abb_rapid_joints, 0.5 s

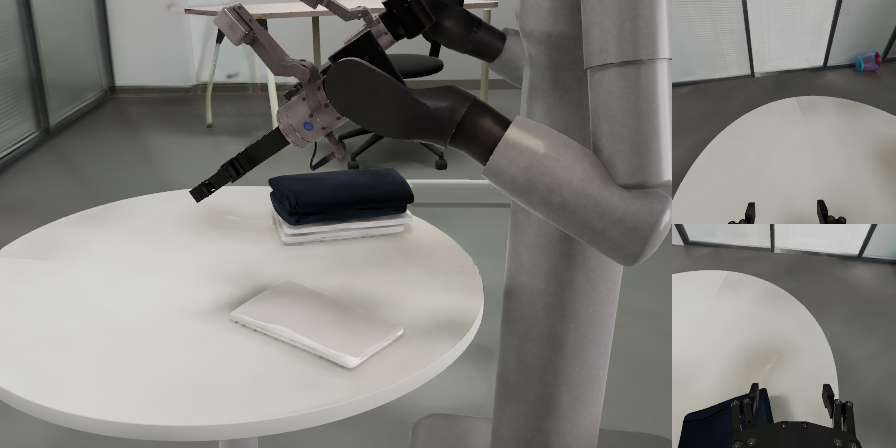R joints -8 19 0 -125 25 61 -7, 460 -223 209, 79 12 -60, 17 -99 2, 71. L joints 7 17 2 -125 -27 61 8, 459 207 206, 79 -16 -59, -16 -99 4, 71. Camera 136 1137 545, 16 -91 -38, -98 -18 0
T_ROB_R: MoveAbsJ [-8.0,19.3,-0.2,-125.1,24.5,61.3,-6.6], vmax, fine, tool0;
T_ROB_R: g_MoveTo 70.6;
T_ROB_L: MoveAbsJ [7.4,17.2,2.1,-124.6,-26.5,60.7,7.8], vmax, fine, tool0;
T_ROB_L: g_MoveTo 70.6;

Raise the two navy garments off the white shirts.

T_ROB_R: MoveAbsJ [-10.2,26.5,7.8,-120.4,38.1,61.4,2.2], vmax, fine, tool0;
T_ROB_L: MoveAbsJ [11.1,9.9,3.4,-127.5,-35.1,64.4,14.2], vmax, fine, tool0;
